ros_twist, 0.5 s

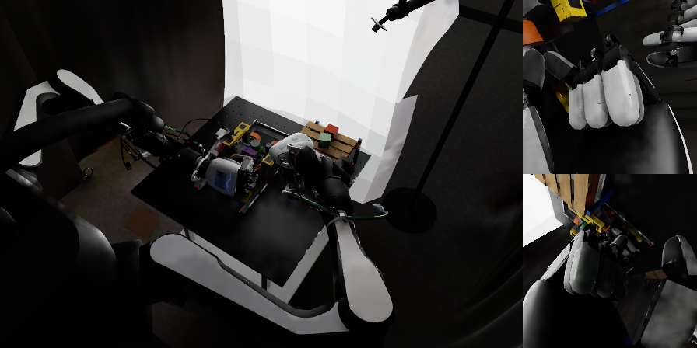R 387 -170 133, -25 23 -94, -67 -74 0, 50, tips 35 108 72, 37 34 78, 23 74 6, 39 72 -7, 54 70 -19. L 438 -30 31, 45 -31 -84, -28 -94 20, 0, tips 36 -86 69, 35 -60 71, 19 -74 13, 34 -73 -1, 49 -73 -14. Camera -164 -429 899, 55 34 -77, 53 -85 0

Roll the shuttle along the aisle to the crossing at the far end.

right_twist: {linear: {x: 0.000, y: 0.000, z: 0.000}, angular: {x: 0.00, y: 0.00, z: 0.00}}
right_gripper: {position: 0.056}
right_thumb: {thumb_x: 0.000, thumb_y: 0.000, thumb_z: 0.000}
right_index: {index_x: 0.000, index_y: 0.000, index_z: 0.000}
right_middle: {middle_x: 0.000, middle_y: 0.000, middle_z: 0.000}
right_ring: {ring_x: 0.000, ring_y: 0.000, ring_z: 0.000}
right_little: {little_x: 0.000, little_y: 0.000, little_z: 0.000}
left_twist: {linear: {x: 0.027, y: -0.001, z: 0.000}, angular: {x: 0.00, y: 0.00, z: 0.00}}
left_gripper: {position: 0.000}
left_thumb: {thumb_x: 0.000, thumb_y: 0.000, thumb_z: 0.000}
left_index: {index_x: 0.000, index_y: 0.000, index_z: 0.000}
left_middle: {middle_x: 0.000, middle_y: 0.000, middle_z: 0.000}
left_ring: {ring_x: 0.000, ring_y: 0.000, ring_z: 0.000}
left_little: {little_x: 0.000, little_y: 0.000, little_z: 0.000}
